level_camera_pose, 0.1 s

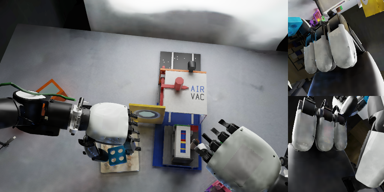R 138 498 88, -50 86 -3, 63 34 -70, 18, tips 46 93 66, 49 49 71, 28 75 5, 41 72 -10, 52 72 -28. L -68 629 124, 20 67 -72, 98 -9 18, 42, tips 35 -104 74, 36 -36 77, 22 -73 10, 36 -72 -4, 50 -71 -18. Camera 731, 0 91 41, 100 0 0
R534624272450586497563534430018t500500500i500500500m500500500r500500500l500500500 L483657281520567428598491518042t500500500i500500500m500500500r500500500l500500500

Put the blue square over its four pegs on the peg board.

R537625272451587498562533428024 L478664280505576435600499507000
